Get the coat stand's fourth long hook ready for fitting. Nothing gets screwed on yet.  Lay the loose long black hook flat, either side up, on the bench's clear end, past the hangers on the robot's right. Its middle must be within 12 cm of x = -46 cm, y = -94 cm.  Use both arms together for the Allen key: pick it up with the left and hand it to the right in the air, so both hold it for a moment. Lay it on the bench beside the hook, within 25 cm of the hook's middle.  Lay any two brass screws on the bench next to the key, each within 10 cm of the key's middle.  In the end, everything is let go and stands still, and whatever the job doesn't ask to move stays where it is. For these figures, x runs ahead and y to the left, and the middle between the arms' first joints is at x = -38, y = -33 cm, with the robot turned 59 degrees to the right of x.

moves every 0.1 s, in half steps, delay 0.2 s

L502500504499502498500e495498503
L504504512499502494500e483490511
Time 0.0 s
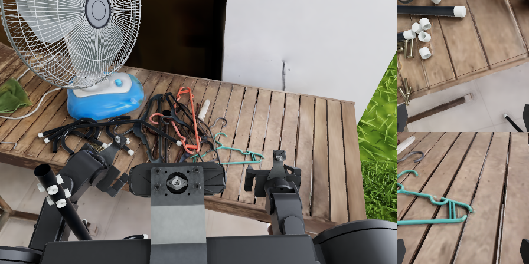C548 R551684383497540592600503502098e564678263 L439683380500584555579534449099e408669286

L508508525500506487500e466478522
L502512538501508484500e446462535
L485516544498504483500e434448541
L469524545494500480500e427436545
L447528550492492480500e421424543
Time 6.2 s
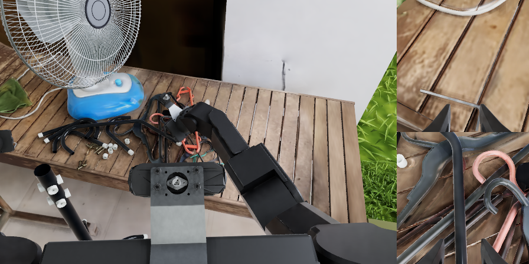C548 R480687420448576539560500580031e551650338 L351694418487570570598499519025e381620322

R485500501 L506506503
R491500500e498488510 L506504503
R494500501e500488509 L505504502
R499496503 L507504501
R504496507 L507502501
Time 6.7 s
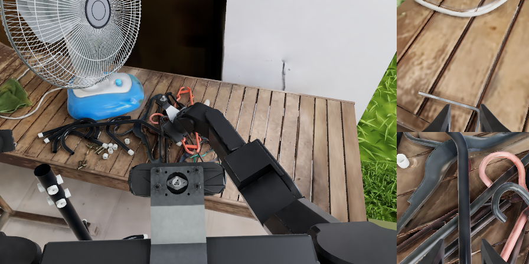C548 R477689420447576537558501582031e549648340 L351694418487570570598499519025e382620323

R503498505 L508502503
L507502501
L504502500
L505502502
hold
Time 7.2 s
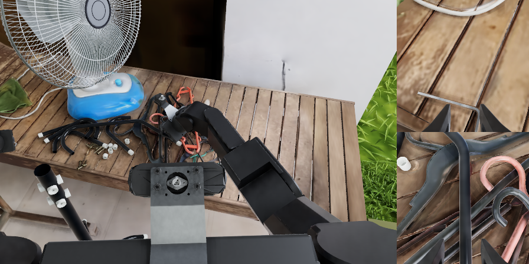C548 R477688420447576537557500582031e549647341 L351694418487570570598500518025e382620323

hold
hold
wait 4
R500506500 L502506495
R500510500 L503512489
R500516500 L507516487
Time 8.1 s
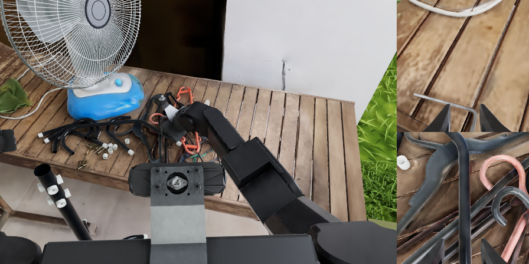C548 R477688420447576537557500582031e549647341 L352694419488570570598500518025e382621323

R499516503 L509522482
R498512501 L500516482
R497510499 L499512485
R492512497 L497510486
R494510497e498488510 L496512484
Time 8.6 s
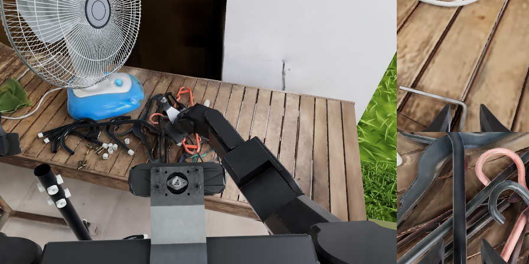C548 R478691421447576537558500581031e549646342 L354697418488570570599500517025e382622322

R494510497e498486510 L496514484
R498510501 L496512484
R505510504 L494510485
R502510499 L494510485
R499504498 L494510488
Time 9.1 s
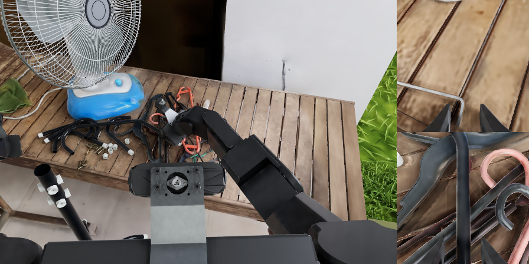C548 R476693421447576537557500582031e549644343 L355698417488570570599501516025e381623321

L493510486
L493510486
L494510488
L494510489
L494508489
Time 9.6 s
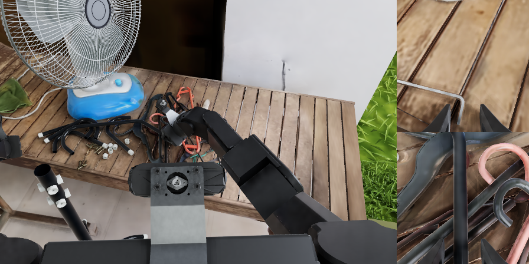C548 R477694421447576537558500582031e549644343 L355698417488569571599500517025e381623320

L497508490
L496508493
L497506495
L496506493
R499500498498500501469 L497508495498498501475
R500500500498500501469 L497506495498498501475
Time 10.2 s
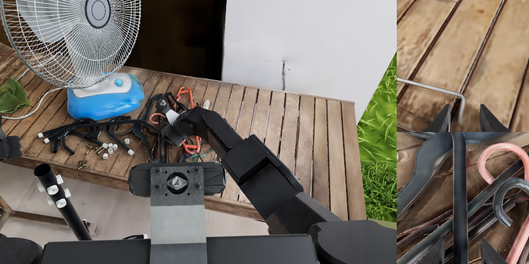C548 R477694421447576537558500582031e549644343 L355698416488569571599499517025e381623320

R500500500498500501482 L503506496497500499488
R501500502498500501488 L504506498
R500500500500500500488 L504506498
R502500499500500500488 L501506497
L501506497
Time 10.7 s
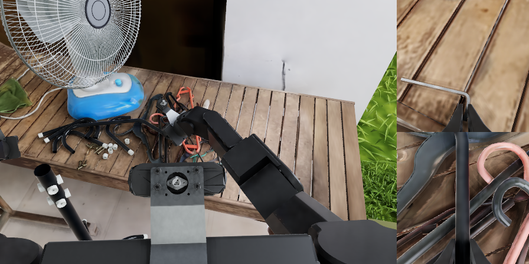C548 R477694422447577537557500582012e549644344 L354698416488570571598499518005e380623320

L501506497
L501506497
L502506499
L501506497
L499506498
L499506498
L499506498
L498504496
L498504496
L501506497
R498484501 L505480497
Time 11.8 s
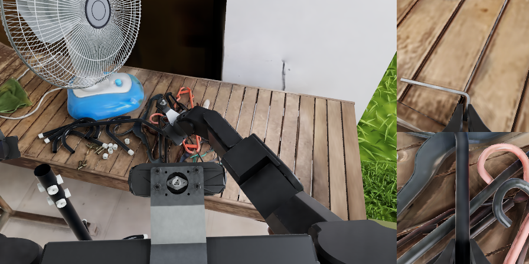C548 R477694422447577537557500582012e549644344 L354698416488570571598499517005e379623318

R500468500 L504454495
R504454498 L523430492501512502496
R513448502 L549408508506522499496
R530458498 L578410516508532498496
R539466493 L587428511506534499496
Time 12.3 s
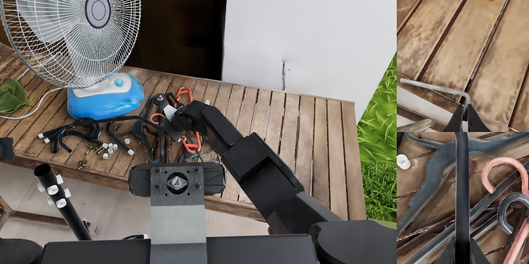C548 R477686421448577536556499583012e551644343 L355691410489573567599502514004e374620312

R538474491 L577446505504530500496
R544476488499504503490 L572452499503530501496
R546472485499506503490 L574456495501532502496
R546476485502506504490 L568460496503530501496
R551484485502508504490 L570464495503530501496
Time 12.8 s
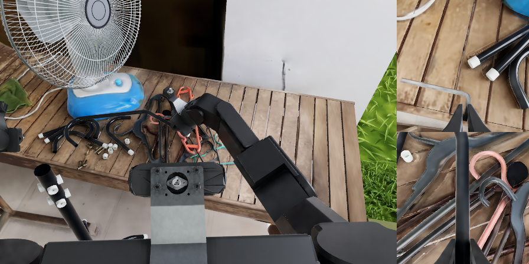C548 R485680418448578536557500582012e558647340 L370682409506573568600500492004e369614306

R553488481499512503490 L572466492502530504496
R549492481499512503490 L569466493504528503496
R548494479500514504490 L573468493503530501496
R550494479498518505490 L575470492501530502496
R549498477498516505490 L571470494504528503496
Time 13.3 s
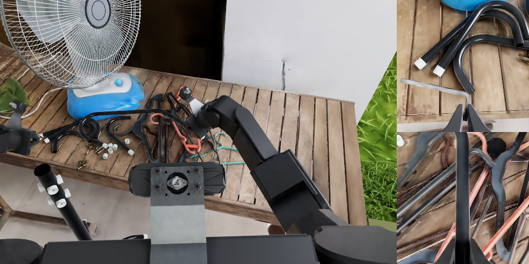C548 R497677414451577540564501577012e566653333 L386678404522575563595499468004e367612303

R551500478499516503490 L572466496505530502496
R555498476499518503490 L574464495505530502496
R550498479500516504490 L565462500508526503496
R560502476499520503490 L569460502511532503496
R568502471499524503490 L572464503512538505496
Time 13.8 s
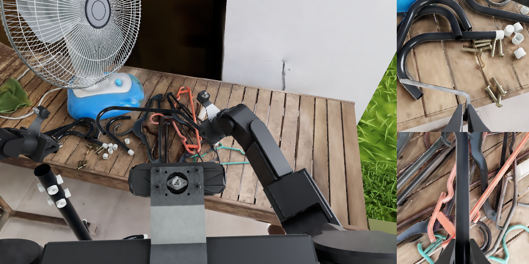C548 R508677408455577546574504567012e572659323 L402678398535577553585498447004e366611304

R548498479501514502490 L551464512511524503496
R552500479500514500490e530508466 L550466514513524504496
R560498477498522501490 L561468509517534507496
R552496479500516500490 L552470513513526502496
R552506475498516501490 L550468517515526503496
